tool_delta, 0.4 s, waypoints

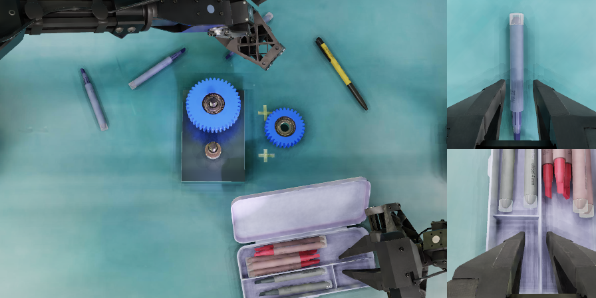R 209 787 -14, -67 73 -13, -18 1 98, 16. L 58 777 359, 28 92 29, 72 0 -70, 21. Camera 804, 2 98 21, 100 -2 0

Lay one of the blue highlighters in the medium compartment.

R497503501499499501499 L495498511500500500501
